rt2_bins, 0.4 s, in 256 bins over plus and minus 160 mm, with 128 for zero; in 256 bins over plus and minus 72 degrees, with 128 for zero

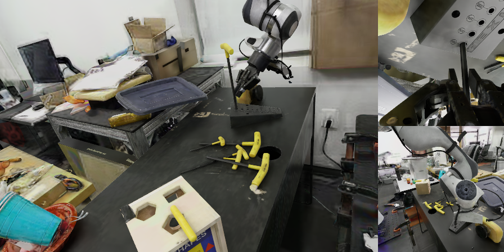R 576 -267 105, 51 49 -71, -69 72 -1, 21. Camera 231 539 463, 54 -70 -47, -84 -50 -22

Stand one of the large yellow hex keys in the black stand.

0 111 145 143 142 165 92 194
